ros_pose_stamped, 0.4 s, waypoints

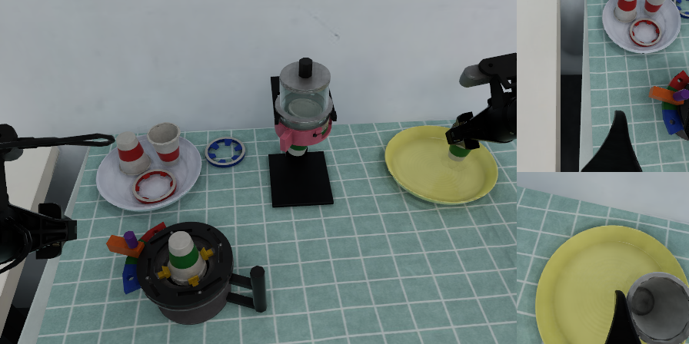R 556 -268 90, 58 21 -79, 30 -95 -3, 51. L 306 320 188, 61 0 -79, 1 -100 2, 54. Camera 17 49 586, 68 4 -73, 1 -100 -4
right_pose: {position: {x: 0.5557, y: -0.2684, z: 0.0896}, orientation: {x: -0.935, y: -0.137, z: -0.320, w: 0.064}}
right_gripper: {position: 0.0510}
left_pose: {position: {x: 0.3063, y: 0.3203, z: 0.1877}, orientation: {x: 0.946, y: 0.010, z: 0.325, w: 0.006}}
left_gripper: {position: 0.0538}

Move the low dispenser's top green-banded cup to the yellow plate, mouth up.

right_pose: {position: {x: 0.5624, y: -0.2768, z: 0.0926}, orientation: {x: -0.930, y: -0.148, z: -0.332, w: 0.047}}
right_gripper: {position: 0.0407}
left_pose: {position: {x: 0.3091, y: 0.3209, z: 0.1906}, orientation: {x: 0.942, y: 0.003, z: 0.335, w: 0.002}}
left_gripper: {position: 0.0543}
